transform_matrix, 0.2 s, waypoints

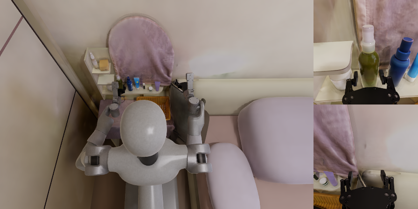R 565 -225 202, 95 13 -29, 14 -99 3, 71. L 611 238 66, 96 1 -27, 1 -100 0, 56. Camera -162 -22 1141, 50 -2 -87, -1 -100 2
right matrix: 0.282 0.143 0.949 0.565 0.066 -0.989 0.130 -0.225 0.957 0.026 -0.288 0.202; gripper: 0.071
left matrix: 0.265 0.012 0.964 0.611 0.005 -1.000 0.011 0.238 0.964 0.002 -0.265 0.066; gripper: 0.056

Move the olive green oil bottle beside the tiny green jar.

left matrix: 0.262 0.010 0.965 0.621 0.006 -1.000 0.009 0.237 0.965 0.003 -0.262 0.067; gripper: 0.055
